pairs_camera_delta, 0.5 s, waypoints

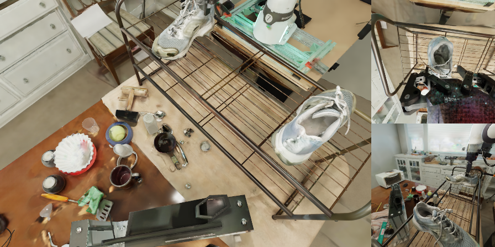R 28 -348 604, 0 46 89, 74 60 -31, 89. Camera 790, -1 -46 -89

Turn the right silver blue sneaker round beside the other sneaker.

position x=-3 y=+10 z=+21 rotation rx=-0.1 ry=-0.2 rz=-1.4 grip=+1
